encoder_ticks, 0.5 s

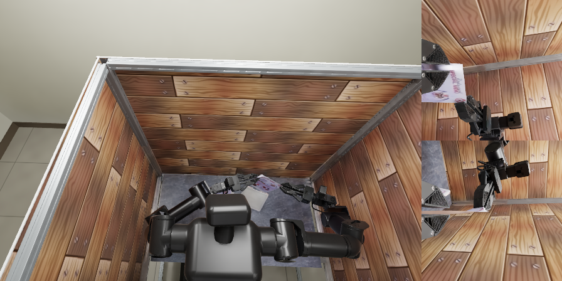R joints -1 -81 53 -78 -82 -56 71, 324 -351 418, 36 93 -12, 93 -36 -1, 9. L joints -17 22 -54 -107 12 5 -17, 364 -207 439, 32 -95 -4, -94 -30 -18, 9. Camera -107 47 1630, 51 1 -86, 3 -100 1
2033,1124,2648,1160,1112,1409,2850,9,1850,2297,1435,826,2186,2104,1860,9

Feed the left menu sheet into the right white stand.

2029,1127,2646,1162,1112,1411,2852,0,1850,2296,1433,827,2184,2104,1860,0
